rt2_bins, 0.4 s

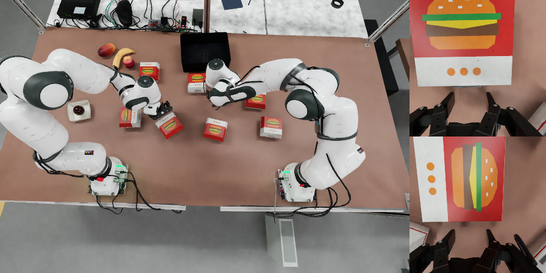R 438 -40 34, -2 0 -100, -89 -46 2, 60. L 338 267 26, -1 -1 -100, -60 80 0, 59. Camera -143 -2 1133, 30 0 -95, 3 -100 1

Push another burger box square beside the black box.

0 129 128 125 128 128 128 83 129 128 126 129 127 133 88
